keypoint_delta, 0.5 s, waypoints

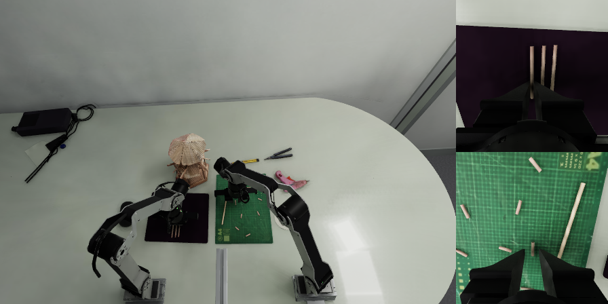R 11 989 428, 0 100 -1, -100 0 -7, 20. L -215 998 337, 0 100 0, -100 0 0, 3. Camera 1015, -2 83 56, 100 2 0

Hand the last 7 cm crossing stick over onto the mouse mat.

R500510500500500501500500500 L500501499484499500514499501
